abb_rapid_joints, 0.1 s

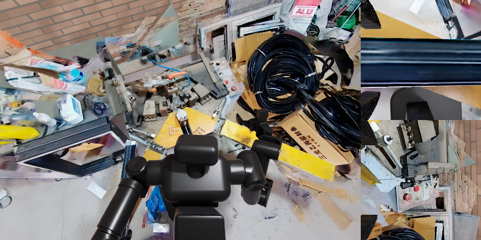R joints 22 -14 -32 -154 -2 73 43, 374 -344 176, 79 19 -58, 25 -97 1, 105. L joints 114 16 16 -97 22 -29 -13, -308 410 43, 21 0 -98, -5 -100 -1, 97. Camera -26 49 1241, 31 1 -95, -1 -100 -1
T_ROB_R: MoveAbsJ [22.3,-13.8,-32.4,-153.8,-1.8,72.7,43.3], vmax, fine, tool0;
T_ROB_R: g_MoveTo 105.2;
T_ROB_L: MoveAbsJ [113.5,16.1,16.1,-96.9,22.1,-29.1,-13.1], vmax, fine, tool0;
T_ROB_L: g_MoveTo 97.2;

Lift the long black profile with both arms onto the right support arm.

T_ROB_R: MoveAbsJ [22.4,-13.7,-32.4,-154.0,-2.2,72.8,43.1], vmax, fine, tool0;
T_ROB_L: MoveAbsJ [113.1,16.7,15.5,-96.5,22.3,-29.1,-13.0], vmax, fine, tool0;
T_ROB_L: g_MoveTo 57.3;
